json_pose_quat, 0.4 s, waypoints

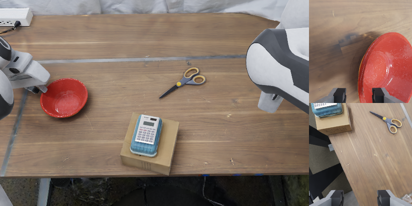R 407 -238 320, 0 0 -100, 91 -42 0, 41. L 590 425 67, -17 -47 -87, -27 -82 49, 31. Camera 25 43 876, 53 -1 -85, -3 -100 0
{"right": {"position": [0.407, -0.238, 0.320], "rotation": [0.001, 0.842, 0.539, 0.000], "gripper": 0.041}, "left": {"position": [0.590, 0.425, 0.067], "rotation": [0.252, 0.954, -0.155, -0.046], "gripper": 0.031}}

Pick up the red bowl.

{"right": {"position": [0.407, -0.239, 0.320], "gripper": 0.042}, "left": {"position": [0.589, 0.410, 0.044], "rotation": [0.248, 0.956, -0.148, -0.040]}}
